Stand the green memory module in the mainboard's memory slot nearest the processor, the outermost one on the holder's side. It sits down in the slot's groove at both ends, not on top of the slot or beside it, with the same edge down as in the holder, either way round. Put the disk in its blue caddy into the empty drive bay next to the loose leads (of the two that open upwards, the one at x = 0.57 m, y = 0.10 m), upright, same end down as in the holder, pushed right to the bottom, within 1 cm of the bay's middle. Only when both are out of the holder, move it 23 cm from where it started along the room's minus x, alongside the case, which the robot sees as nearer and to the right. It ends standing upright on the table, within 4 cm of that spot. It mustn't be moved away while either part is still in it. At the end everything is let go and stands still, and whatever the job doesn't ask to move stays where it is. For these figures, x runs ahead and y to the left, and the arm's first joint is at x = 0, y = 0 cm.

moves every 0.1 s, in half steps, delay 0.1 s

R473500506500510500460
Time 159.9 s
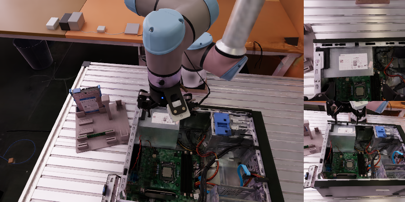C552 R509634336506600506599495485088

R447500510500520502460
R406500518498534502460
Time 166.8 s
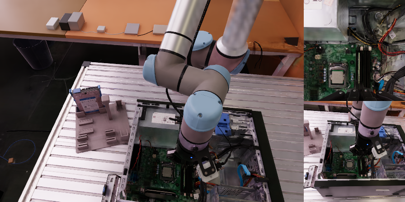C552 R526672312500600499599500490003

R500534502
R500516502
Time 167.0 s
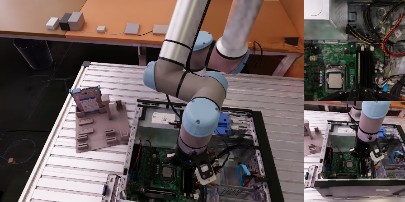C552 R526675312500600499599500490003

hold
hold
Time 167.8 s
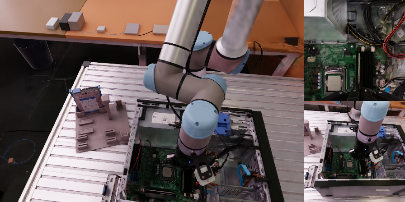C552 R526677312500600500599500489003

R500514500
R500514500
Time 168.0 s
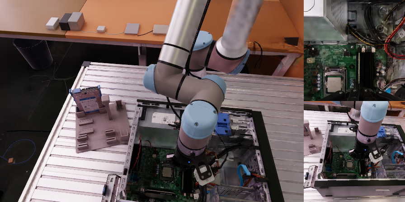C552 R525678312500600500599500489003

R500514500
R500514500
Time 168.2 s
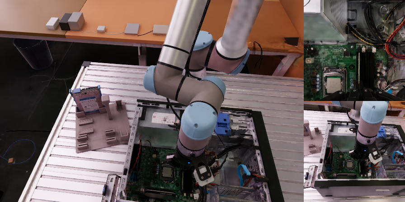C552 R525679312500600500599500489003

R500510500
R500506500
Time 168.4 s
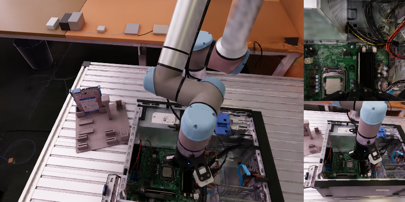C552 R525680312500600500599500489003

hold
hold
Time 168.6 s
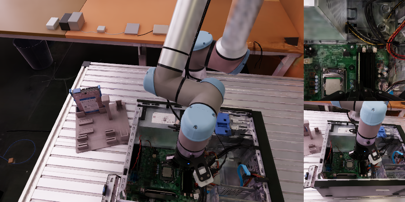C552 R525681312500600500599500489003

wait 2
R500504500
R500508500
R500508500500500500514
R500502502502500500513
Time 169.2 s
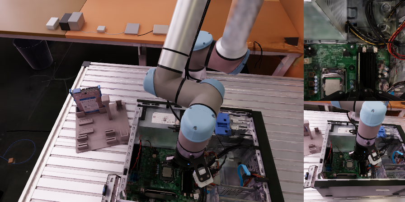C552 R525681312500600500599500489003

R500500502502500500513
hold
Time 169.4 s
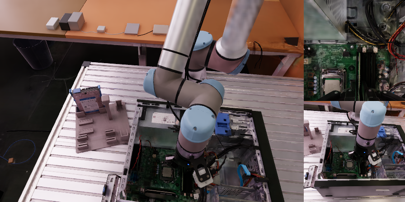C552 R526682312500600500599500489016

hold
hold
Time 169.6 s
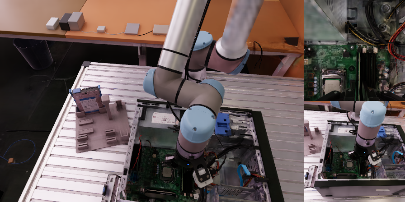C552 R525682313500600500599500489017

hold
R500482500
R500462500
R500428498
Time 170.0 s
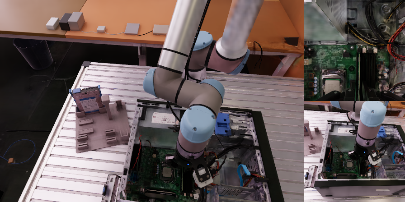C552 R525679313500600501599500489017

R500410498
R498380500498510500500
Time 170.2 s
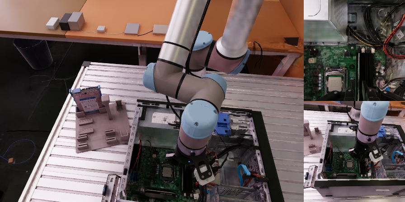C552 R525671312500600501599500489017

R496364503498522500500
R478358515498536500534
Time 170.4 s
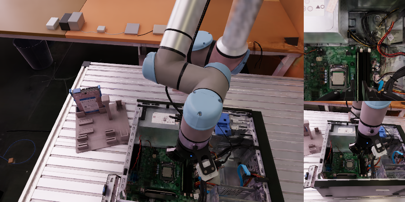C552 R525660313500600500599500484017

R460366528500542500534
R427396553500546500532
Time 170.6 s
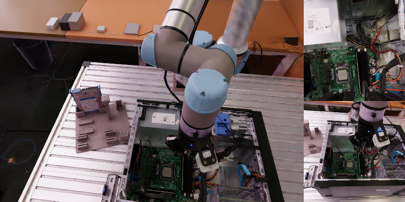C552 R522648315500600500596500472031

R409420566500546500520
R391460581500542500507
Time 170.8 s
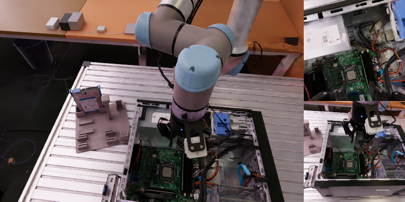C552 R514640321500600500591500458050

R387480583500538500500
R384496588500536500500
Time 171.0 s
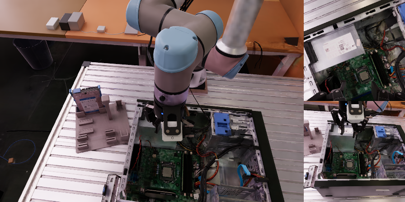C552 R504637328500600500585500447051

R384498588500536500500
R386500588500536500500
